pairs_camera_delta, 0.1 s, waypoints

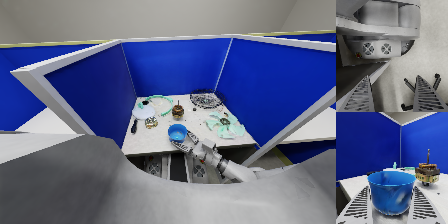R 69 149 592, -73 -38 58, 68 -50 54, 113. L -227 431 481, 4 64 77, -6 77 -63, 119. Base. Head 4 42. Camera 557, -3 -75 -66

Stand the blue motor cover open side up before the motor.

R: position x=-1 y=-1 z=+1 rotation rx=+0.2 ry=+0.4 rz=-0.2 grip=-5 | L: position x=+1 y=+0 z=+0 rotation rx=+0.3 ry=+0.3 rz=-0.3 | base forward=+0 left=+0 turn_left=+0.0
